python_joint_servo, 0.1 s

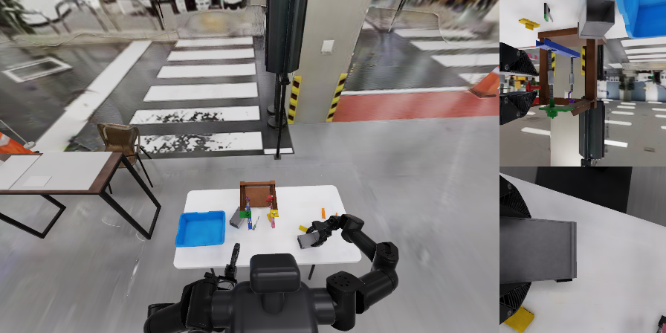R joints -49 -62 76 -75 -14 -12 61, 397 -309 76, -8 49 -87, 99 17 0, 72. L joints 8 54 -71 -128 124 -60 -35, 325 144 207, 97 -24 0, 0 1 100, 18. Camera -84 47 1376, 65 1 -76, -2 -100 -3
right.servo_j([-0.853, -1.082, 1.319, -1.303, -0.245, -0.210, 1.073])
right.gripper.move(0.072)
left.servo_j([0.144, 0.934, -1.239, -2.242, 2.167, -1.053, -0.611])
left.gripper.move(0.018)

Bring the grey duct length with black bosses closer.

right.servo_j([-0.867, -1.057, 1.338, -1.246, -0.179, -0.371, 1.136])
right.gripper.move(0.032)
